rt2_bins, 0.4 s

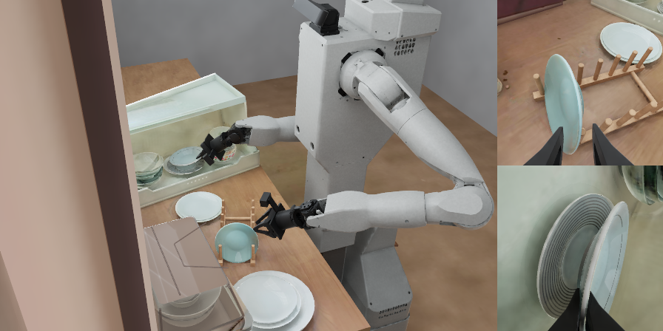R 443 -316 68, 64 -41 -65, 55 -35 76, 4. L 400 236 138, 62 -58 -53, -65 -76 8, 25. Camera 887 1500 1299, -28 -78 -56, -94 34 0

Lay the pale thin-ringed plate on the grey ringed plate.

0 129 126 122 129 128 128 255 136 119 119 126 128 131 182
